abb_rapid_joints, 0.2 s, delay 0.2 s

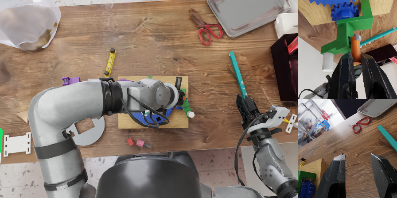R joints 28 -65 14 -13 95 -27 16, 245 -282 129, 96 15 -22, 1 -84 -54, 30. L joints -122 31 -106 -11 100 -30 13, 248 -91 162, 13 -53 -84, 93 -22 28, 11. Camera 106 9 737, 24 -1 -97, -5 -100 0
T_ROB_R: MoveAbsJ [27.9,-65.2,13.6,-13.2,94.7,-26.6,16.2], vmax, fine, tool0;
T_ROB_R: g_MoveTo 30.0;
T_ROB_L: MoveAbsJ [-121.6,31.1,-105.8,-11.1,99.6,-29.6,13.3], vmax, fine, tool0;
T_ROB_L: g_MoveTo 10.9;

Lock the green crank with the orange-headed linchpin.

T_ROB_R: g_MoveTo 31.1;
T_ROB_L: MoveAbsJ [-121.6,30.9,-106.1,-11.0,99.2,-29.7,13.1], vmax, fine, tool0;
T_ROB_L: g_MoveTo 24.3;
